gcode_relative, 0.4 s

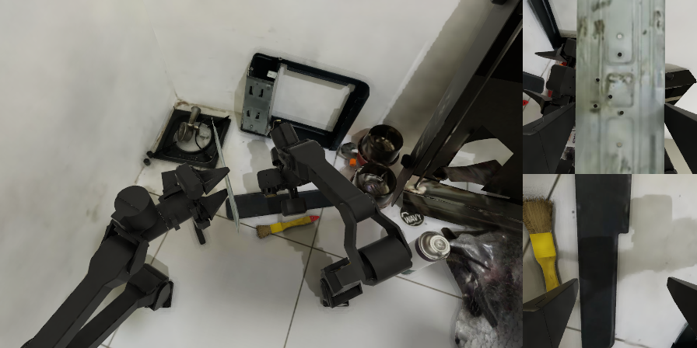R 275 -102 95, 19 15 -97, 96 16 21, 85. L 188 36 293, 58 -81 -10, 7 -7 100, 76. Camera -103 -45 862, 48 0 -88, -1 -100 -1

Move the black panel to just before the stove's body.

T1 G91 G1 X-8.2 Y-20.6 Z-24.3 A-7.9 B9.9 C-4.3 S85.4
T2 G91 G1 X0.0 Y0.0 Z0.0 A0.0 B0.0 C0.0 S64.6
